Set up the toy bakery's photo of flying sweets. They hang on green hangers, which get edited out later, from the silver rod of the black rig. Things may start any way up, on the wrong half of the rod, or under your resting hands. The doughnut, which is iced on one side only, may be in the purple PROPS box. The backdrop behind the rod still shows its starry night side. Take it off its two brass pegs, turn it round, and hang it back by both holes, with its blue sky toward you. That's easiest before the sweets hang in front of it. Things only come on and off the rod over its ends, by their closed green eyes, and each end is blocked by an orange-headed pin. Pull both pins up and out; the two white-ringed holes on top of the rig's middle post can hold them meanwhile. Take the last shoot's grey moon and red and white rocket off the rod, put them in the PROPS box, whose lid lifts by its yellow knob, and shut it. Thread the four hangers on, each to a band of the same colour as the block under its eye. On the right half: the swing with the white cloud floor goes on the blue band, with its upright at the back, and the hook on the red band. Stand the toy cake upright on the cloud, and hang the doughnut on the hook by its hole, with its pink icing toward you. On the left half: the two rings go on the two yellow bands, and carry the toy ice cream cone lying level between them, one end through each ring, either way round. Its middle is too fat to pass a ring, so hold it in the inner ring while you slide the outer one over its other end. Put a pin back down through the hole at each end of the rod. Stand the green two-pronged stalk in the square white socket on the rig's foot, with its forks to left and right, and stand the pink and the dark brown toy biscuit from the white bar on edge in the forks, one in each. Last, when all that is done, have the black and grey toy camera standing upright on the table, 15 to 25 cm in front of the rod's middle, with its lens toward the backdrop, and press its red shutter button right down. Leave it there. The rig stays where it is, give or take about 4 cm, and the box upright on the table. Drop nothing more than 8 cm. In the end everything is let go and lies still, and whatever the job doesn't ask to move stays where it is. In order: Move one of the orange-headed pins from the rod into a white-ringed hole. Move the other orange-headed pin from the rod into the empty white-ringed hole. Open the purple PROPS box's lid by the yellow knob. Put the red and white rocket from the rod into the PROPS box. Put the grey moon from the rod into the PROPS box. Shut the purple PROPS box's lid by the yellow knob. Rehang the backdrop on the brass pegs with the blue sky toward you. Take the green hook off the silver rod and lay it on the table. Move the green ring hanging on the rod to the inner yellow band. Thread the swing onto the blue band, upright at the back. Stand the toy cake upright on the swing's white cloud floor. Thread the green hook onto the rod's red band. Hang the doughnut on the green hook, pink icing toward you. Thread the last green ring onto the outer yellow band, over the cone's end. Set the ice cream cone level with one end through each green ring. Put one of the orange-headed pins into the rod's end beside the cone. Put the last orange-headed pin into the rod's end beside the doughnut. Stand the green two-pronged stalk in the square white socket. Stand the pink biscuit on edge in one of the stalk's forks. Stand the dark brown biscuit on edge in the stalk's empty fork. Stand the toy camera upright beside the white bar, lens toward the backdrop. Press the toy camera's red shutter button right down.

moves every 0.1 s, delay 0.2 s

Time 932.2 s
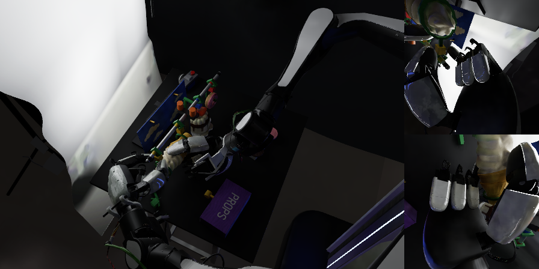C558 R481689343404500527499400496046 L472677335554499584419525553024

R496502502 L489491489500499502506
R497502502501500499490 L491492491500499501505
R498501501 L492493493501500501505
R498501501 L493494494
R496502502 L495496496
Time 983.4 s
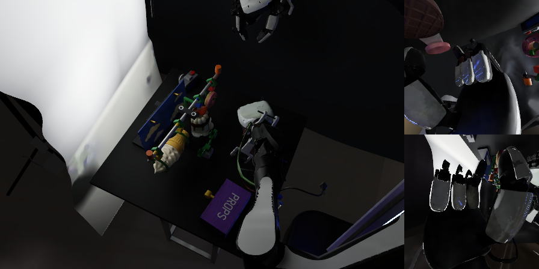C558 R536661425489582444598501481025 L549705373561576523465501594057

L501505500499500500460
L501503500499500500460
L502502500500500500460
L501501500500500500461
L501502500500500500461
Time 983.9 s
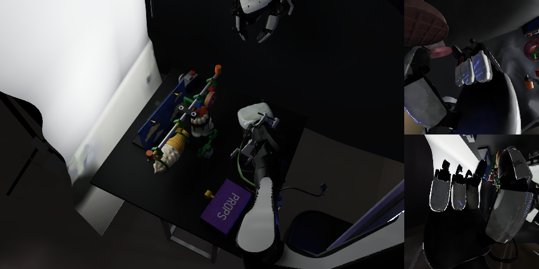C558 R536661425489582444598501481025 L549707373561576522464501593042

L502502500500500499461
L501502500
L500501499
hold
hold
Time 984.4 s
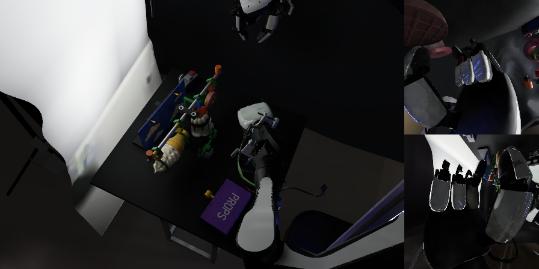C558 R536661425489582444598501481025 L550707374561576523464501593042

L500488499
L500475499
L497470499503501505490
L493471499506502512490
L488480493506502517490
L485484489506501518490
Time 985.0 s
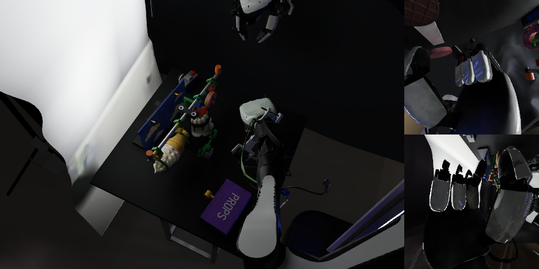C558 R536661425489582444598501481025 L549700373557579522466498594042

L479488486506501518490
L475490483506501519490
L470491480505501520490
L469491479504502520490
L467491480503502520490
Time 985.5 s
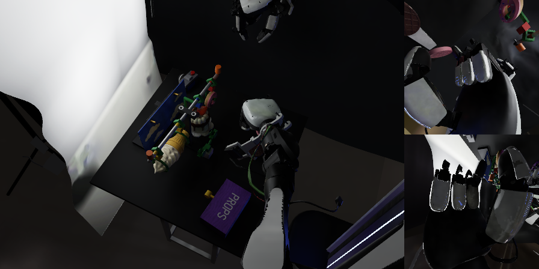C558 R536661425489582444598501481025 L541695368531591529475479594042

L467491481503502520490
L465491482503502520490
L464492482503502520490
L464492482503502520490
L464491481503502520490
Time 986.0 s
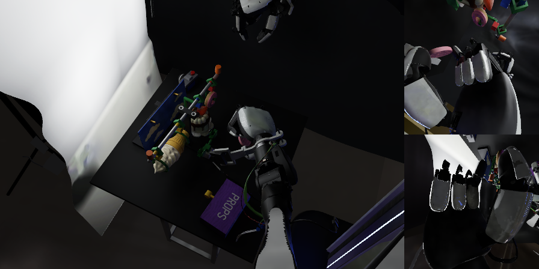C558 R536661425489582444598501481025 L527691359501594533490467594042

L463490481503503520490
L463490482502503520490
L473493487501501513490
L477493490502501511490
L479492493502503512490
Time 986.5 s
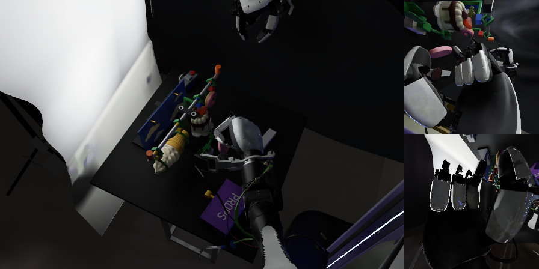C558 R536661425489582444598501481025 L512688352474589538508463592042

L478492493502503512490
L485494495501501507490
L488495499502503509490
L489495502503506512490
L489497502503505511490
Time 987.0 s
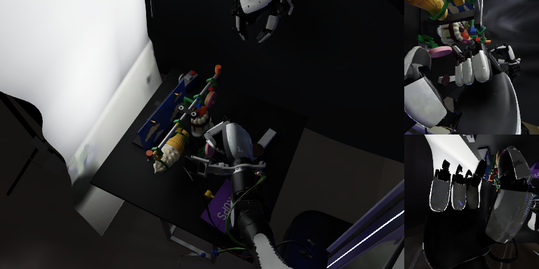C558 R536661425489582444598501481025 L505686349461582542518463591042

L491499504503506511490
L494499506503507512490
L495499506503506510490
L496501507503507511490
L497501507504509514490
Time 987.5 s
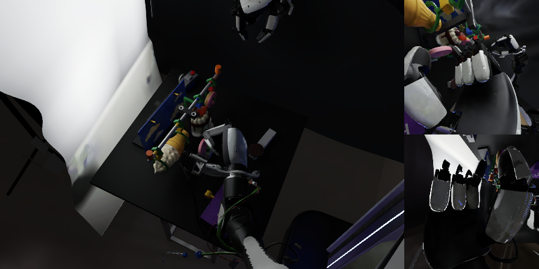C558 R536661425489582444598501481025 L500685350450571549535465587042

L498502505503507510490
L499501503501503504490
L499499502
L500498502
L500497502
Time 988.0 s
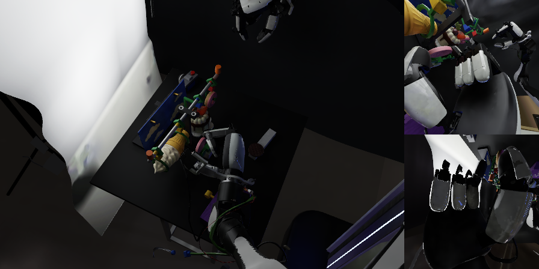C558 R536661425489582444598501481025 L499686352445562556548468582042

L500497502
L500498501
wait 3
L501500501
L503501501501500499490
L503503500501499500490
L501506499
L501509498
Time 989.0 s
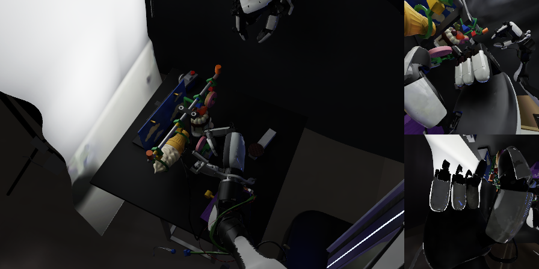C558 R536661425489582444598501481025 L499686352445561557548468581042

L501509499
L500507499
L500508499
L500509499
L500508499
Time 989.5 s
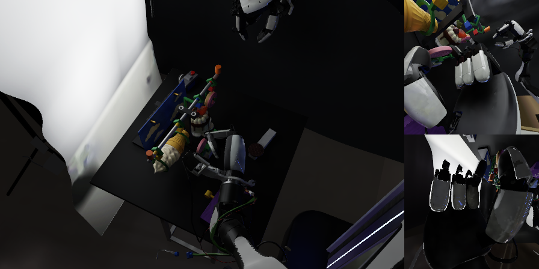C558 R536661425489582444598501481025 L500688352445561557548468581042

L500505499
hold
hold
hold
hold
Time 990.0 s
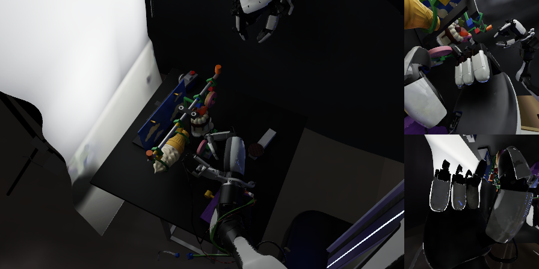C558 R536661425489582444598501481025 L500690352445561557548468581042

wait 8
R499505486499499499500 L507498495500500500524
R497511472498497499500 L514496490500500500524
R497514465498495499500 L519495487500500499521
R498515464497496498511 L517495488499498497513
R497516464497496499511 L514495489499497495508
R498515467498496499510 L512495490499497495506
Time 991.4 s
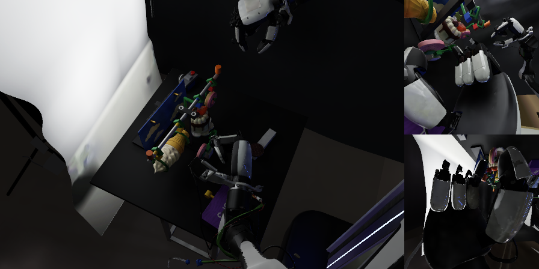C558 R536664418491581442599499483025 L504690350444561557548468582053

R499516466497496499515 L506494492498495492505
R499518466498495500514 L501492494498492489505
R499518467497495500511 L498489495498492490500
R500518466496495499514 L497487495499492491500
R500519466496496500512 L494486493498491490500
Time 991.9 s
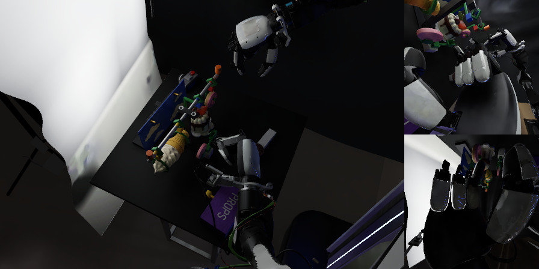C558 R535673401495578437599497489038 L508687345448570550535464587057

R501519468496496500509 L494486493498492491500
R502520467496495500517 L492484492499492492500
R502521466495495501515 L491485491499491491500
R503520467496495501512 L490485491499491491500
R504521468497494501508 L490486491499491491500
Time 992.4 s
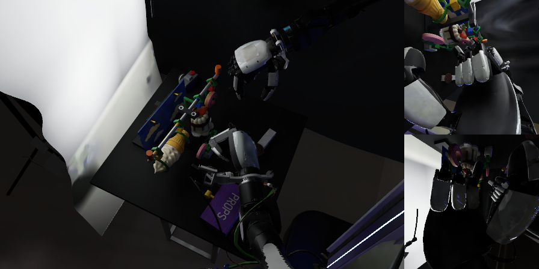C558 R535681386499573431600497494051 L505682342455579541515462591058

R504521465494495501506 L489487491499491491500
R506523465494495501505 L489487491499491491500
R506524465494495501500 L489487490499491491500
R506524466494495501500 L489488489499490490500
R505524467494495501500 L489489488499491491500
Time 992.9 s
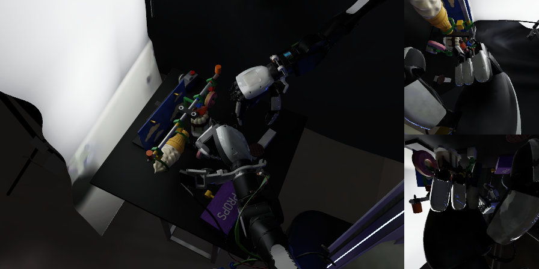C558 R537690373502568427600499501057 L501678339462586533496463593058

R503515480497497501500 L485487484500490489500
R501506491 L481486480499488487500
L478483476499487486500
L479482474500487485500
L477482470501487485500
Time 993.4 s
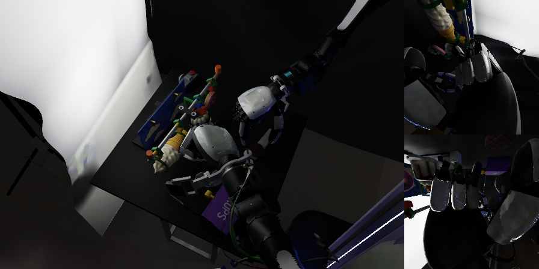C558 R539698362505563423600501507057 L495673332479594526471468590058

L477482469501488484500
L476484467501489485500
L477486468501489485500
L479489467502490485500
L478490466502491486500
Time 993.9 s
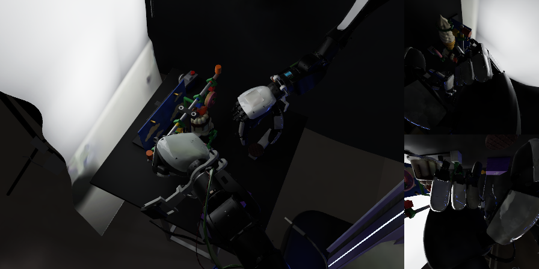C558 R539698362505563423600501507057 L487666321498597525450478583058

L480492464505491484500
L480493463505491484500
L482495465506492485500
L483496470505494488500
L487497475504495490500
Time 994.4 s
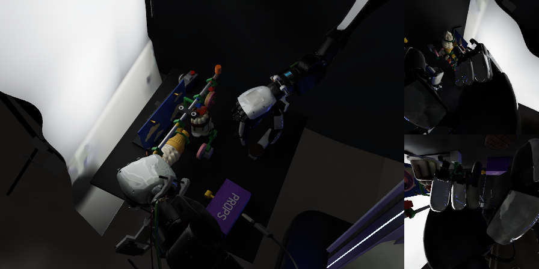C558 R539698362505563423600501507058 L477661305522592532433491574058

L489499480504496492500
L492499486503497494500
L494500489502498495500
L496499492502499496500
L497500493502499496500
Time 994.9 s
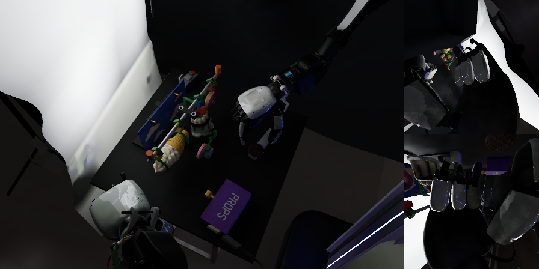C558 R539698362505563423600501507058 L472661295532586539427496568058

L497500493502499497500
L497500493502499497500
L496499493502498497500
L497499495
L499499498
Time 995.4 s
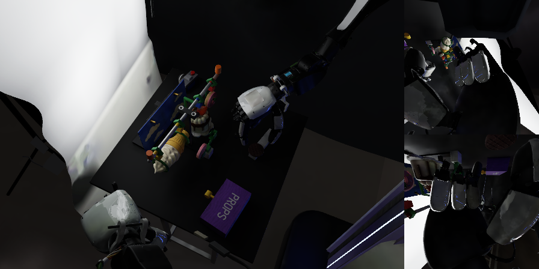C558 R539698362505563423600501507058 L470661291536583542425499567058

hold
hold
hold
R499508498
R499514497
R500516496
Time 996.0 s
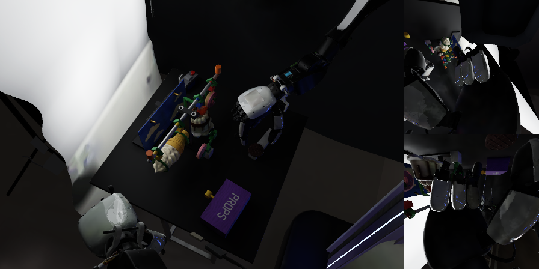C558 R539698362505563423600501507058 L470660290537582543425499566058

R500509497
R499507497
R499507497
R500508497
R500508497
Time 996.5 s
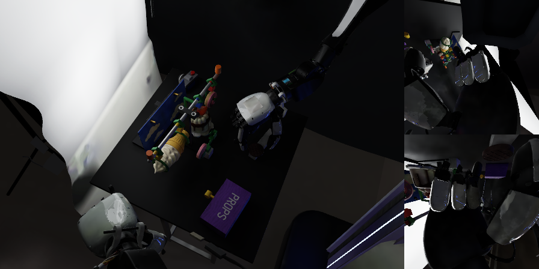C558 R539703360505563423600501507058 L470660290537582543425499566058

R499508498
R499508498
R500505498
R500502499499500500460
R500500500500500500460
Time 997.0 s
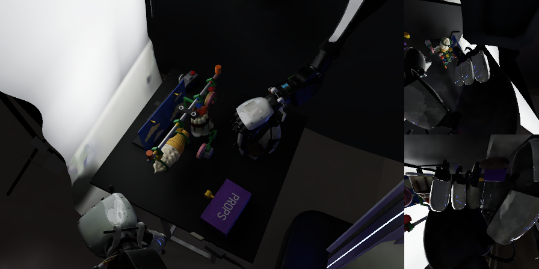C558 R539707359505563423600501507058 L470660290537582543425499566058

R499501501500500501460
R499500500500500500462
R500500501500500500462
R500499500500500500462
hold
